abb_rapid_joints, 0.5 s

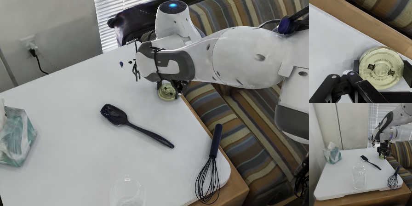R joints 21 72 -42 -81 57 131 -126, 677 -137 7, 0 0 -100, -100 9 0, 65. Camera 381 515 929, 28 -52 -81, -88 -47 0
MoveAbsJ [21.5,72.2,-41.6,-81.4,57.1,130.7,-125.6], vmax, fine, tool0;
g_MoveTo 65.3;

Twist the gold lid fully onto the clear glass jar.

MoveAbsJ [33.1,60.5,-46.1,-94.2,54.6,129.2,-122.4], vmax, fine, tool0;
g_MoveTo 25.3;
